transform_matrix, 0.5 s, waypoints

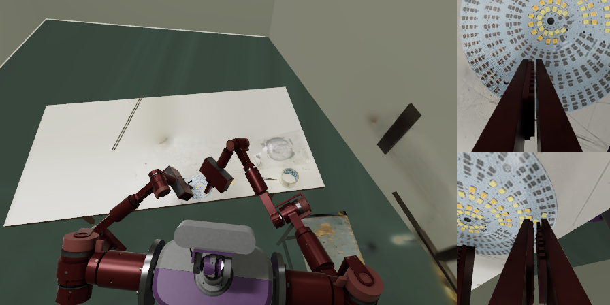R 439 100 27, -37 35 -86, -67 -74 -1, 2. L 450 189 18, 28 -33 -90, -77 -64 0, 0. Camera -92 -26 1171, 56 3 -83, 10 -99 3
right matrix: 0.643 -0.673 -0.367 0.439 -0.576 -0.740 0.348 0.100 -0.506 -0.013 -0.863 0.027; gripper: 0.002
left matrix: 0.579 -0.767 0.277 0.450 -0.693 -0.642 -0.328 0.189 0.429 -0.002 -0.903 0.018; gripper: 0.000

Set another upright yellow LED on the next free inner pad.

right matrix: 0.641 -0.673 -0.369 0.438 -0.578 -0.739 0.346 0.097 -0.506 -0.009 -0.863 0.022; gripper: 0.000
left matrix: 0.578 -0.768 0.275 0.450 -0.694 -0.641 -0.329 0.189 0.429 -0.001 -0.903 0.018
